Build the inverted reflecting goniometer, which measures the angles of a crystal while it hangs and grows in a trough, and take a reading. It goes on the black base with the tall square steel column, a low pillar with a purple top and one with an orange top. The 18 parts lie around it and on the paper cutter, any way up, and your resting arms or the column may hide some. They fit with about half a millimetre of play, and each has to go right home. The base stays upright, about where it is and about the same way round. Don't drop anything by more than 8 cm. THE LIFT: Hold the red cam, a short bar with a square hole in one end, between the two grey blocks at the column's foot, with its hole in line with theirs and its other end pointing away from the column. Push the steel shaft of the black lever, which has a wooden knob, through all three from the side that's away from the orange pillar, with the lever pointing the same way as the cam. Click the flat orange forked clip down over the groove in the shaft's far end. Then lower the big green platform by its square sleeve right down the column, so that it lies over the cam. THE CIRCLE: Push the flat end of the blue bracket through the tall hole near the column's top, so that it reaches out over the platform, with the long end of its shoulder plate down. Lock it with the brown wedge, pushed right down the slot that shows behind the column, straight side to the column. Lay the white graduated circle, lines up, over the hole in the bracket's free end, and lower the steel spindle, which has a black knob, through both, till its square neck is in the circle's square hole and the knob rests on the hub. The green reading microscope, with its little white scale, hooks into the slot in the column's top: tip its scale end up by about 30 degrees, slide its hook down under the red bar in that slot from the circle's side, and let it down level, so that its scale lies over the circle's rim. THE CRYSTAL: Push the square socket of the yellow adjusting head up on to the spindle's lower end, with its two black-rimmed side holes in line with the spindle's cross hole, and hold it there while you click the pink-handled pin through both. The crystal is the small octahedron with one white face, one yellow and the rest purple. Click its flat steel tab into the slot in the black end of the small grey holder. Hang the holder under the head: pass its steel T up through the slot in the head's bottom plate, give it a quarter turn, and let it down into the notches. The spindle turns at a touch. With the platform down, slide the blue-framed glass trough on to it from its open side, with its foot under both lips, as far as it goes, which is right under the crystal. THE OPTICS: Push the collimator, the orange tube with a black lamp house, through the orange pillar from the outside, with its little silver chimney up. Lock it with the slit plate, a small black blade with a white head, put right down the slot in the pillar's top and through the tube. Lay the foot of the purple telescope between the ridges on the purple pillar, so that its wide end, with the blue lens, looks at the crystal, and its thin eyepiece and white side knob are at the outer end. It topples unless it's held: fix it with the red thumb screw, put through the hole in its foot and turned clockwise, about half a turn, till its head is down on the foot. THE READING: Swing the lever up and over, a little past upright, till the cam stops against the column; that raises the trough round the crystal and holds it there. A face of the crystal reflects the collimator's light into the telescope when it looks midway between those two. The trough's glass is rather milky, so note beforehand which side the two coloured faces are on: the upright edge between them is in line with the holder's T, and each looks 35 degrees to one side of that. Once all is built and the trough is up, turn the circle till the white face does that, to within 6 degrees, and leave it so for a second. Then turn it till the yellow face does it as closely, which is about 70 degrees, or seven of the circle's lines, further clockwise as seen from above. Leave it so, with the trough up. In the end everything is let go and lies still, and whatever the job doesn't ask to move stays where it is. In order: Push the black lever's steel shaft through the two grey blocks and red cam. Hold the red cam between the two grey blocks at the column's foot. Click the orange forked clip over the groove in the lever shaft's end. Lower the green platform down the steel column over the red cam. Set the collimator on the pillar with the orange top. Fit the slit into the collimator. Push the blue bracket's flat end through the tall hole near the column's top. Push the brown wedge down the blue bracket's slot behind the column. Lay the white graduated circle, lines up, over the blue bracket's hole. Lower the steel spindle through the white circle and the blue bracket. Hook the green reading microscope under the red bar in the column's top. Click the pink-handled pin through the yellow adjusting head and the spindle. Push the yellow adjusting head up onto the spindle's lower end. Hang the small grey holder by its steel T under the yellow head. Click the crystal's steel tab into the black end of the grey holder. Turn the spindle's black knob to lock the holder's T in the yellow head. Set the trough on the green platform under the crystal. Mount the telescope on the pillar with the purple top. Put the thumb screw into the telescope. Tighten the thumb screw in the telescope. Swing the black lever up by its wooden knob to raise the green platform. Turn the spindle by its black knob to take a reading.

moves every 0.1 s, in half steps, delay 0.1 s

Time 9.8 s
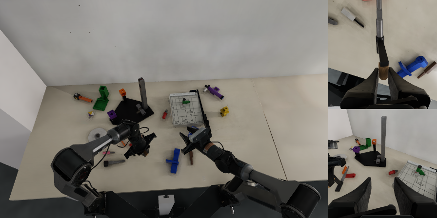C559 R526708344440536571576501564037 L483733328524597491578486561015

R428508503512482491500 L492468514510474495490
R415512502515480490500 L490464513513470494490
R438506502511486493500 L492472514510478495490
R439508496513486494500 L492474514511478493490
R432516492514484492500 L490472513511476493490
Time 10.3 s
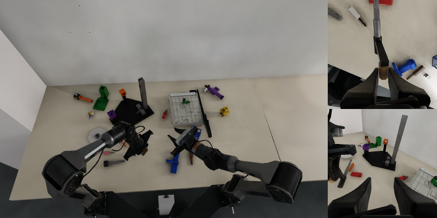C559 R512712343434537565567492573037 L482728328528596500567480571015

R425522489515482490500 L490470513512472491490
R443514493513488494500 L492474514511478493490
R452510494512490496500 L493486512509484494490
R456512492510490495500 L494496513508488495490
R459512491510490495500 L494500513507490497490
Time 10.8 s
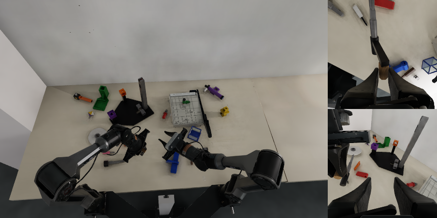C559 R502717341430537561559483579037 L481726328531595508557475578015

R463510492509492496500 L496500514507490497490
R469506493509494496500 L497498512507492497490
R474504496508496498500 L497496512507494497490
R478502498508496498500 L497494512507494497490
R478502498505496499500 L497494512507494497490
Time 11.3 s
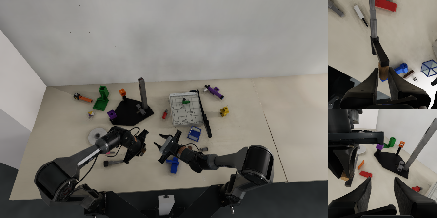C559 R497720339428537559555478580037 L480728329531594510554474580015

R476502497505496499500 L498494511507494497490
R476504497505496499500 L498494511507494497490
R482502499505496499500 L498492511505494496490
R488498500 L498490511505496496490
R492494502 L498488511505496496490
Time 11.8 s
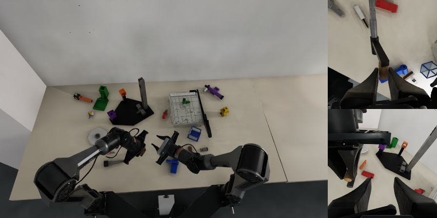C559 R495721339428537558553476581037 L480729329532594511553473581015

R492494502 L500488512507496497490
R492494502 L500488512505498499490
R492494502 L500488512
R492494502 L498488511
R492494502 L498488511
R493496500 L498488511
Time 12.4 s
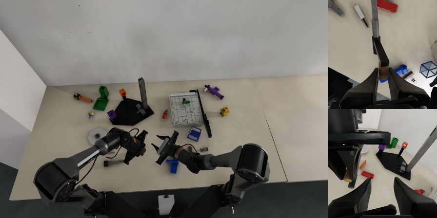C559 R494721339428537558553476581037 L480729329532594511552473581015

R496498500 L498488511
L498488511
L500488512
L499492509
L501494505
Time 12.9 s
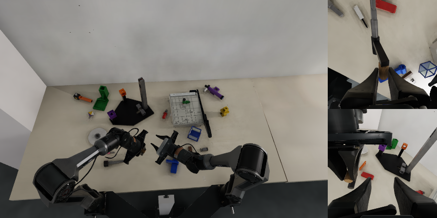C559 R494721339427536559553475581037 L480728329532594512552472581015

L500496504
L500496504
L500496504
L500496504
L500496504
L500496504
L501496503
L501496503
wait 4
R486504508
R474506512502500501500
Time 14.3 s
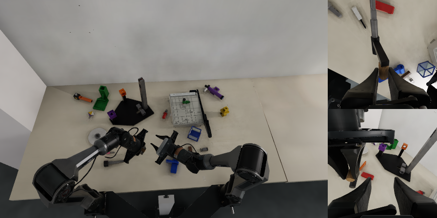C559 R493721339427536558553475581037 L480727330533594513551471581015

R470506515503498502500
R480504509
R485502510
R487504511
R486504512
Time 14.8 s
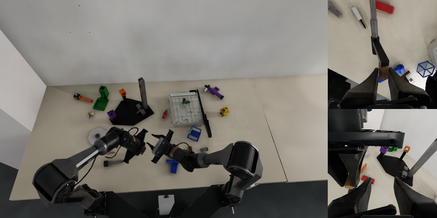C559 R488722341426535558551473582037 L480727330533594513551471581015

R489504514
R491504515
R491506515
R493504512
R498502508
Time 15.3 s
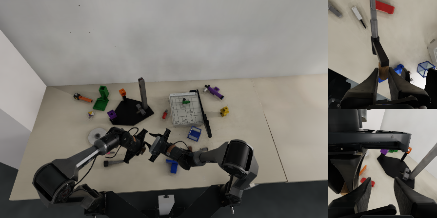C559 R485723342426535558551473582037 L480727330533594513551471581015

R501500505
R504500505
R504500505
R504500505
R504500505
R504500505
R502500504
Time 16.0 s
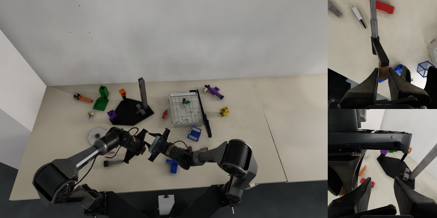C559 R485723343426535558551473582037 L480727330533594513551471581015

hold
hold
R502500501500502500463
R502500501500502500463
R502500501500502500478
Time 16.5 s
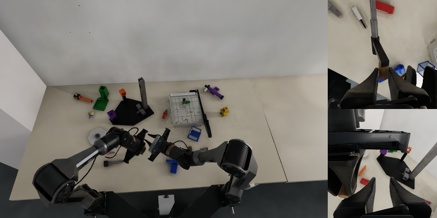C559 R485723343426535558552474582003 L480727330533594513551471581015

hold
hold
hold
R502500501500502500536
R501500503500500500536
R514496492500500500526
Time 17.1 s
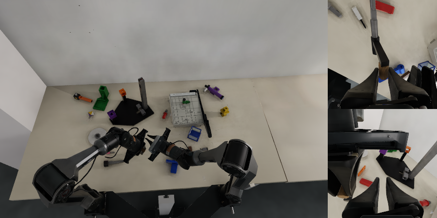C559 R485723343427535558553474581029 L480727330533594513551471581015

R522490483500500500507
R528488477
R522488483
R519490484
R518492485
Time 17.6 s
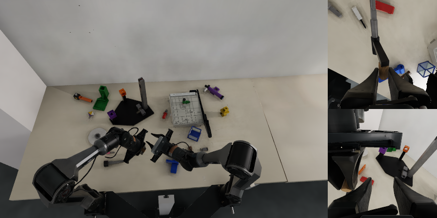C559 R488722341427534559553474581036 L480727330533594513551471581015

R519492484
R519492484
R519494484
R519494484
R517496484
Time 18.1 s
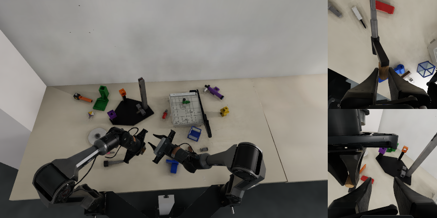C559 R491720339427534559553474581036 L480727330533594513551471581015

R512498488
R508502491
R507504492
R507504492
R507504492
R507504492
R507504492
R507504492
R507504492
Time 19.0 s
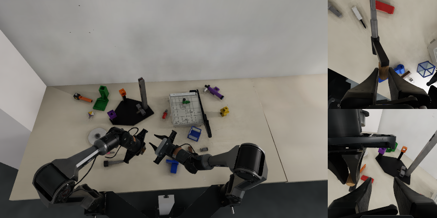C559 R492719339427534559553474581036 L480727330533594513551471581015

R504502493
R503500495
hold
hold
hold
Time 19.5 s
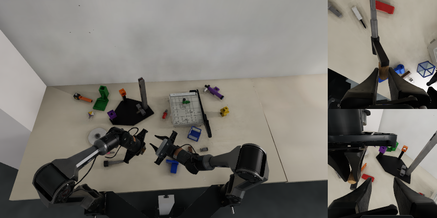C559 R493720338427534559553474581036 L480727330533594513551471581015

hold
R489506507
R479512515
R471514520
R476508516
R478504517
R480502518
R477502519
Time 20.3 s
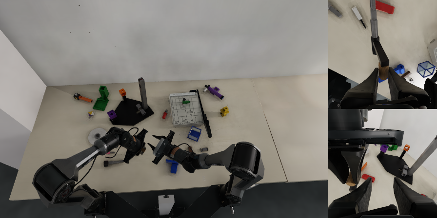C559 R489722340427536558552474581036 L480727330533594513551471581015

R477502519
R478504517
R480504518
R483502516
R487498513
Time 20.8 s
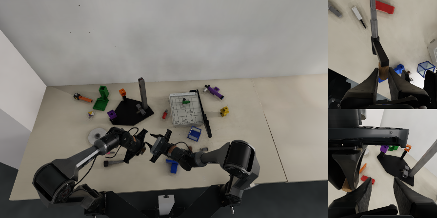C559 R487724342427536558552474582036 L480727330533594513551471581015

R489496510
R490496508
R490498508
R492498509
R493498508
R493496508
R491496506
R491496506
R491496506
R491496506
R491496506
R494496506
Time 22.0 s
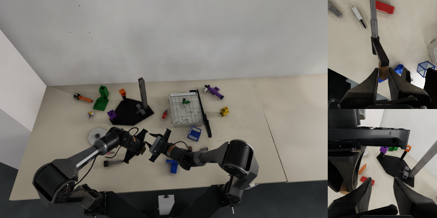C559 R486723343427535558552474581036 L480727330533594513551471581015

R497498505
hold
hold
hold
R499500502501500498464
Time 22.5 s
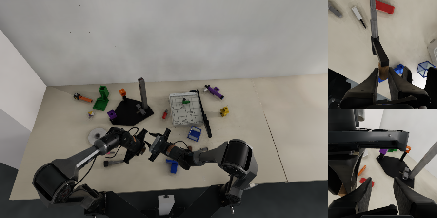C559 R485723343427535558552474581036 L480727330533594513551471581015

R499500502501500498464
R500502500501500498479
hold
hold
hold
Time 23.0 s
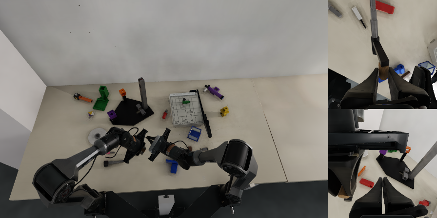C559 R485723343426535558552474581000 L480727330533594513551471581015

R500502500501500498536
R502502501501500498536
R512496491500500500526
R522492483500500500507
R530490478
R524490484
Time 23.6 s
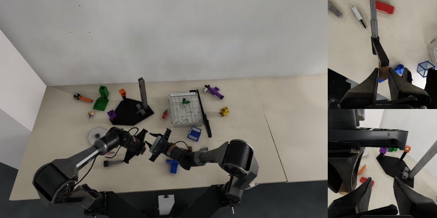C559 R487723342427535558552474581036 L480727330533594513551471581015

R520490486
R520488486
R521488485
R521490485
R519492484
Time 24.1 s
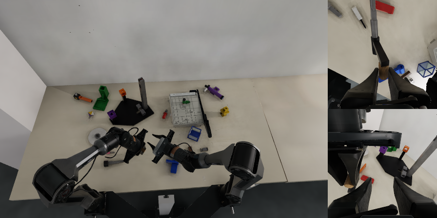C559 R490721340427535558552473581036 L480727330533594513551471581015

R519492484
R517494487
R512498491
R509498494
R506498494
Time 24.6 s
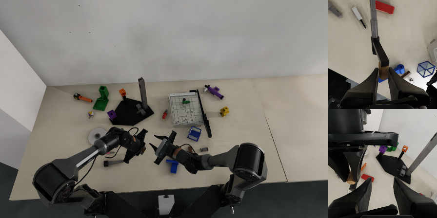C559 R492720339427534559552474581036 L480727330533594513551471581015

R506498494
R506500494
R506500494
R506500494
R508500495
R508500495
R506500494
R505500496
R505500496
R505500496
R505500496
R505500496
R505500496
R505500496
R504500498
hold
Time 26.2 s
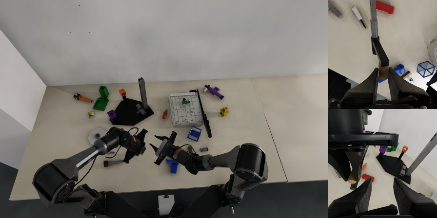C559 R492720338426534559552473581036 L480727330533594513551471581015

hold
hold
hold
R490506508
R481508516
R475508522
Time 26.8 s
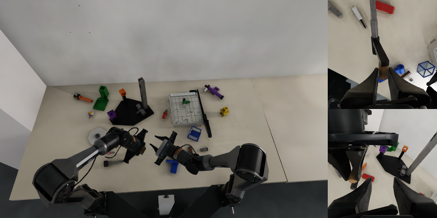C559 R492720338427534559552473581036 L480727330533594513551471581015

R473510521
R474510519
R476510516
R477508514
R479508515
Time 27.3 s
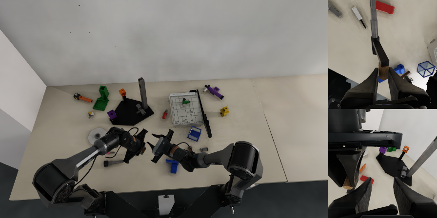C559 R488722341427535559552473581036 L480727330533594513551471581015

R479508515
R483506513
R488504509
R490502505
R491502506
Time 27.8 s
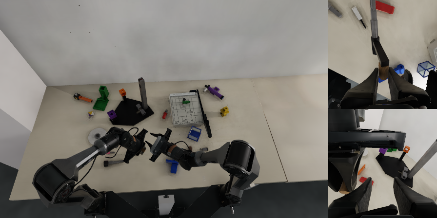C559 R487723343427535559552473581036 L480727330533594513551471581015

R491502506
R491502506
R492502505
R492502505
R493500503
R493500503
R493502503
R495502504
R496502502
R496500502
R496500502
R496502502
R496502502
R496500502
R496500502
R493502503
R492502505
R492502505
R492502505
R493502503
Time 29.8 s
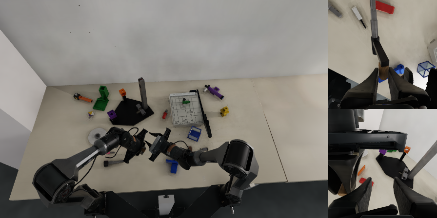C559 R486723343427535558552473581036 L480727330533594513551471581015

R493500503
R496502502
R497502501
R499502502
R500502500
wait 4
R500502500498500499464
R500502500499500497464
R500502500501500498479
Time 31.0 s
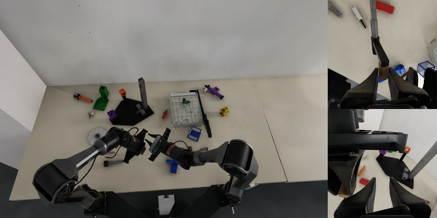C559 R486723343427535558552473581002 L480727330533594513551471581015

hold
hold
hold
R499498502500500500536
R501498503500500500536
R511492493500500500526
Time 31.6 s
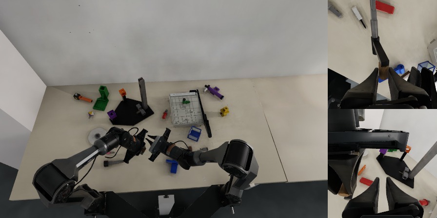C559 R486723343427535558552473581029 L480727330533594513551471581015

R521488485500500500507
R527486479
R523490486
R518494485
R516494486
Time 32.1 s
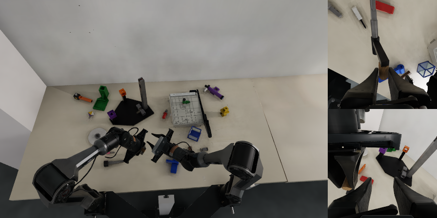C559 R489721341427535558552473581036 L480727330533594513551471581015

R517492484
R517492487
R517492487
R517494487
R514494488
